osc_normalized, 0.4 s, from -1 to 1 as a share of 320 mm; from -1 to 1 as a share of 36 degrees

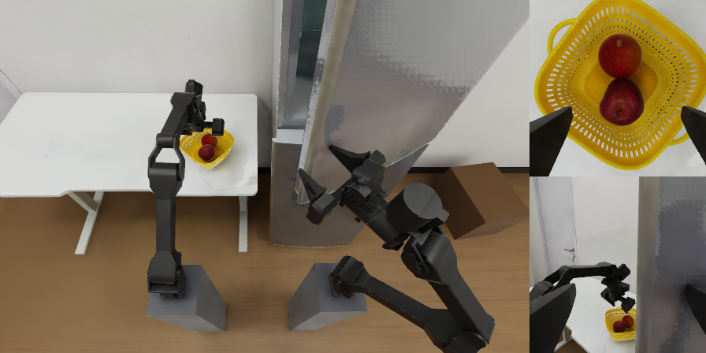R 152 -117 533, 76 64 5, 64 -77 0, 86. L 551 216 165, 32 -2 -95, -6 -100 0, 86. Camera -161 8 964, 54 -3 -84, -2 -100 3

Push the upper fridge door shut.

[0.061, 0.032, -0.004, -0.022, 0.026, -0.059, -1.00, 0.000, 0.000, 0.000, 0.000, 0.000, 0.000, -1.00]
